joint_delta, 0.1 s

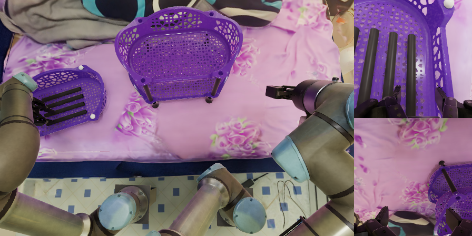R joints 44 -127 110 -96 -70 -40, 373 -294 457, 50 -2 -87, 3 100 -1, 88. L joints 131 -59 91 -102 -108 -68, 383 636 79, -5 -45 -89, -92 -33 22, 57. Camera 121 1 1034, 27 3 -96, 2 -100 -3

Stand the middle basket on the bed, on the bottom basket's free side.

R500500500500500500501 L502499487516501502499
